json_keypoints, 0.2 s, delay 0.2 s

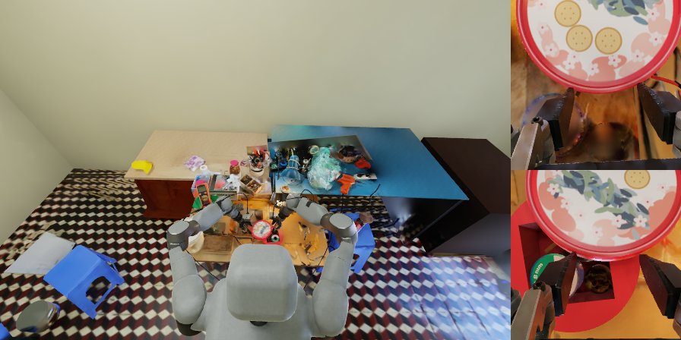R 549 -87 69, -9 34 -94, 99 -1 -10, 56. L 546 59 41, -10 -52 -85, -99 1 11, 54. Camera -114 9 1317, 69 2 -72, 4 -100 1
{"right": {"points": [559.6, -127.9, 181.2, 510.9, -86.3, 72.7, 586.8, -87.3, 65.1]}, "left": {"points": [558.0, 122.1, 142.4, 509.6, 59.8, 44.7, 582.8, 59.0, 36.7]}}

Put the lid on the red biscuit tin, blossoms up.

{"right": {"points": [559.0, -119.3, 178.8, 510.4, -77.8, 70.3, 586.0, -78.5, 62.8]}, "left": {"points": [557.8, 113.6, 142.0, 509.4, 51.9, 44.0, 582.7, 51.1, 36.0]}}
